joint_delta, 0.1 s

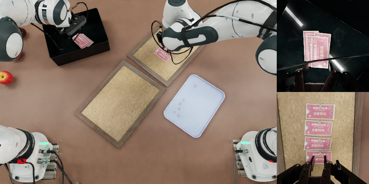R joints 30 35 8 -104 -7 140 85, 512 -127 57, 0 0 -100, -67 -74 0, 29. L joints -22 36 9 -107 -8 142 124, 622 389 37, -1 0 -100, -75 66 1, 59. Camera -91 12 1038, 34 1 -94, 0 -100 -1

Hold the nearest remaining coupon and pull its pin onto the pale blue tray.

R500500500500500500500499 L492474504495507482490501
